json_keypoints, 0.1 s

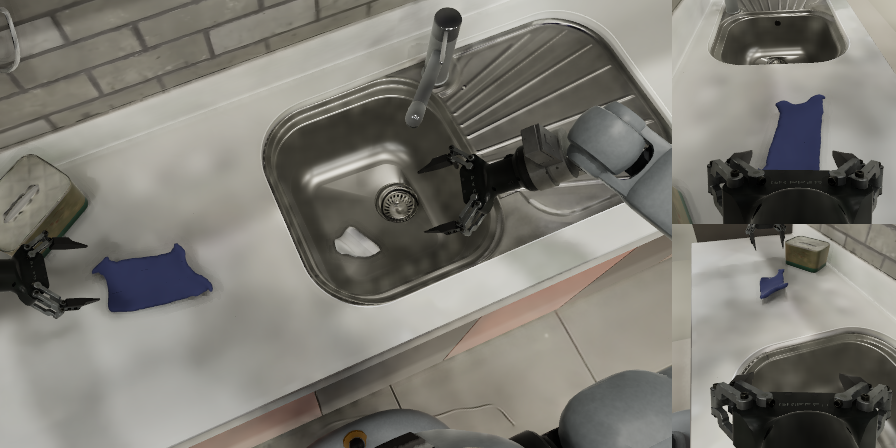R 413 -215 168, 28 73 -62, 94 -35 1, 102. L 532 321 116, -4 -70 -71, -100 6 0, 95. Camera 113 66 1090, 32 -14 -94, -40 -92 0
{"right": {"points": [379.1, -302.5, 242.6, 355.6, -193.4, 167.4, 469.6, -235.6, 168.9]}, "left": {"points": [537.4, 405.7, 201.3, 474.9, 324.6, 116.2, 590.0, 318.0, 116.1]}}

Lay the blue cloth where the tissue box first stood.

{"right": {"points": [379.3, -302.7, 242.7, 355.7, -193.6, 167.5, 469.9, -235.9, 169.0]}, "left": {"points": [521.2, 445.3, 231.7, 464.1, 358.0, 146.7, 585.6, 363.3, 146.7]}}
